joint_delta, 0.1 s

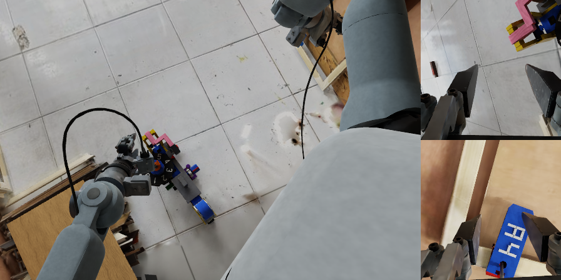R joints -139 -41 23 77 29 -34 -48, 174 -762 285, -50 -67 -55, 87 -40 -30, 45. L joints 7 -54 61 -96 26 11 27, 483 -72 241, 38 -59 -71, -45 55 -70, 49. Camera 124 44 1181, 19 -26 -95, -80 -60 0

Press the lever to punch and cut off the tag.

R525468479526529493495502 L500500500500500500500501
